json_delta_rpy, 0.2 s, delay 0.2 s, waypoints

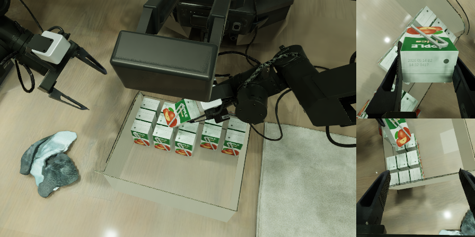R 262 -204 326, 2 76 -65, 95 -22 -22, 81. L 199 -6 215, 14 -74 -65, -76 -51 42, 50. Camera 556 42 768, -50 -11 -86, -21 98 0

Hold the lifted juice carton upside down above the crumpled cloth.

{"right": {"position": {"x": 19.5, "y": 48.9, "z": -30.7}, "rotation": {"roll": 14.7, "pitch": -15.9, "yaw": 10.3}, "grip": 0.79}, "left": {"position": {"x": 50.8, "y": 4.3, "z": 26.7}, "rotation": {"roll": -22.6, "pitch": -23.5, "yaw": -10.2}, "grip": 0.35}}
